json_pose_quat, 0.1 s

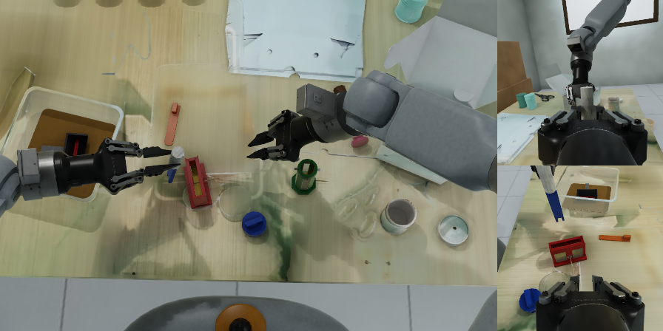R 507 -13 108, -1 64 -77, 100 -2 -3, 21. L 449 119 216, 21 -96 -16, -97 -20 -11, 20. Camera 91 -19 1251, 32 1 -95, 3 -100 0
{"right": {"position": [0.507, -0.013, 0.108], "rotation": [0.250, -0.675, -0.654, -0.232], "gripper": 0.021}, "left": {"position": [0.449, 0.119, 0.216], "rotation": [0.377, 0.566, -0.510, 0.527], "gripper": 0.020}}

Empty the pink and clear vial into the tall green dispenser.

{"right": {"position": [0.517, -0.035, 0.110], "rotation": [0.227, -0.723, -0.607, -0.238], "gripper": 0.022}, "left": {"position": [0.438, 0.131, 0.217], "rotation": [0.349, 0.574, -0.556, 0.490], "gripper": 0.000}}
